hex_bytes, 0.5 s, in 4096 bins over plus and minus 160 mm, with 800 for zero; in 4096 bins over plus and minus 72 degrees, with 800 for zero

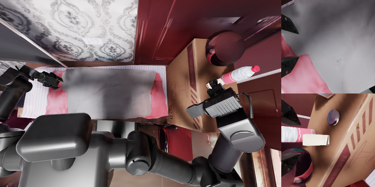R 429 531 122, 59 70 41, -57 0 82, 62. L -570 967 226, 8 100 -4, -41 0 -91, 49. Camera 1165, 8 98 16, 100 -8 0

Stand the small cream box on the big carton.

done
